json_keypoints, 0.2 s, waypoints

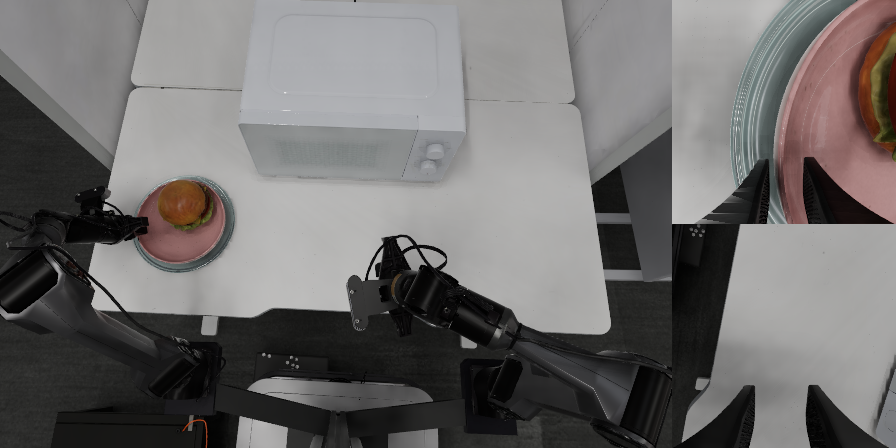R 166 -72 219, 26 17 -95, 94 20 29, 28. L 296 484 37, 28 -27 -92, 17 -93 32, 19. Camera 14 4 1000, 31 2 -95, 5 -100 -1
{"right": {"points": [135.6, -92.7, 333.4, 143.8, -76.8, 212.3, 188.9, -66.9, 226.3]}, "left": {"points": [262.7, 515.8, 147.6, 299.6, 466.0, 43.1, 293.0, 501.9, 30.8]}}

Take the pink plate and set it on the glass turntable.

{"right": {"points": [135.6, -92.6, 333.5, 143.3, -76.9, 212.2, 189.5, -66.8, 226.5]}, "left": {"points": [249.2, 529.9, 200.3, 289.6, 481.6, 96.2, 281.9, 518.7, 83.7]}}
